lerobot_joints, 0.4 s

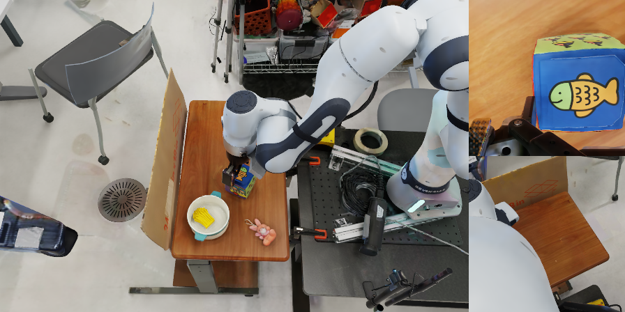R joints 3 18 -1 -130 -1 148 28, 543 16 87, 2 -1 -100, 42 91 0, 87. Camera 501 565 1081, 5 -52 -85, -100 -9 -1
{"j1.pos": 3.0, "j2.pos": 17.6, "j3.pos": -1.3, "j4.pos": -130.0, "j5.pos": -1.1, "j6.pos": 148.5, "j7.pos": 28.1, "grip.pos": 99}

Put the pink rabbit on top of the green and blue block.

{"j1.pos": 11.3, "j2.pos": 8.5, "j3.pos": 1.2, "j4.pos": -137.7, "j5.pos": -1.5, "j6.pos": 145.6, "j7.pos": 50.3, "grip.pos": 79}
